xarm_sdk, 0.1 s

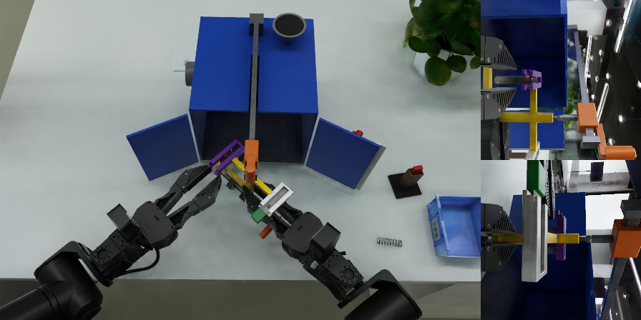R 490 -2 100, 71 71 -5, 71 -71 0, 12. L 501 78 139, 70 -71 4, -71 -70 -3, 25. Camera 159 4 871, 46 2 -89, 1 -100 -1
right.set_servo_cartesian([490.4, -1.7, 99.7, -179.4, -87.0, 44.4])
right.set_gripper_position(96)
left.set_servo_cartesian([501.3, 77.9, 139.1, -36.5, -87.3, 171.3])
left.set_gripper_position(196)

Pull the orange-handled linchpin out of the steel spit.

right.set_servo_cartesian([490.5, -1.9, 99.7, -179.6, -87.0, 44.6])
right.set_gripper_position(0)
left.set_servo_cartesian([468.9, 102.1, 137.2, -39.2, -88.0, 173.8])
left.set_gripper_position(211)
